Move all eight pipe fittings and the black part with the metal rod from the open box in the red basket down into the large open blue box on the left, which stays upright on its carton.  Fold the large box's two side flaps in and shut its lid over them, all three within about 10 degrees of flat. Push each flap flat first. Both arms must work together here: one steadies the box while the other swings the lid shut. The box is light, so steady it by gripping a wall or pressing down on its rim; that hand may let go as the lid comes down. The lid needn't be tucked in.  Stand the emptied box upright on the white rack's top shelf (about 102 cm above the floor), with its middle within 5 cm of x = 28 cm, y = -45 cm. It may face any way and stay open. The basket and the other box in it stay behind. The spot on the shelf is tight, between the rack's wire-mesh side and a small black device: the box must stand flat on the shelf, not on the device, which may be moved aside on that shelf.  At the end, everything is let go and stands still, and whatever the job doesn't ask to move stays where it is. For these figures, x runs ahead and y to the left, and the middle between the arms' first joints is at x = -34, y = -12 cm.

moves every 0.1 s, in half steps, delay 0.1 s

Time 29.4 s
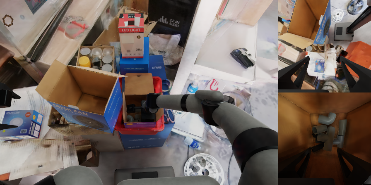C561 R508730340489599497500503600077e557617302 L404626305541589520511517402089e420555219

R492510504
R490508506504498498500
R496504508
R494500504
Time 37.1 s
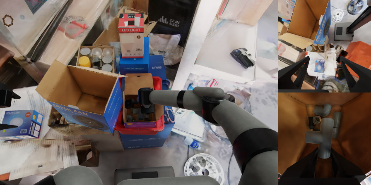C561 R511717345507600499498501600034e557613304 L404626305541589520511517402089e420555219

R512406505500500498490
R510396498
R514386495500502500490
R513382487500502506490
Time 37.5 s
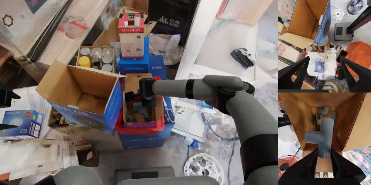C561 R512698345508600499498501600034e564600305 L404626305541589520511517402089e420555219

R517384483500502510490
R515380481501502514490
R511380476501502518490
R505382472501502520490
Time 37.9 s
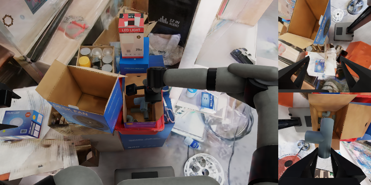C561 R514675340499600499497501600034e575585301 L404626305541589520511517402089e420555219

R499384470501502522490
R488386467499502524490
R482388467497502524490
R468390466497502524490
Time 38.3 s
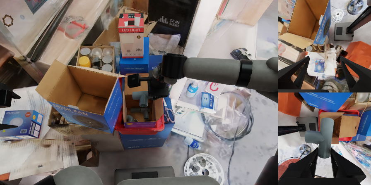C561 R512652333484599498499501600034e586574293 L404626305541589520511517402089e420555219

R458392466495502524490
R441396469495502524490
R431400475493504522490
R409418480493508516490
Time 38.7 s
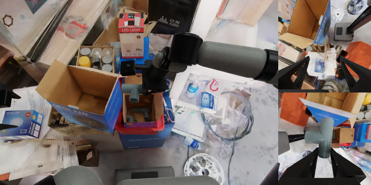C561 R503630327467594494500506600034e588568290 L404626305541589520511517402089e420555219

R389432485493508512490
R374466490492510506490
R372492498492512500490
R378530502492512492490e364484530
